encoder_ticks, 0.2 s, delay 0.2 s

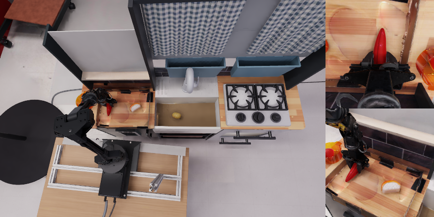R joints 20 13 36 1 38 13, 254 95 21, 0 -1 -100, -11 99 -1, 28. Camera 17 -250 850, 27 8 -96, 10 -99 -6
2275,2196,2458,2062,2481,2198,28

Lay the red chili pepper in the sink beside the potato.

2151,2094,2468,2064,2584,2030,0
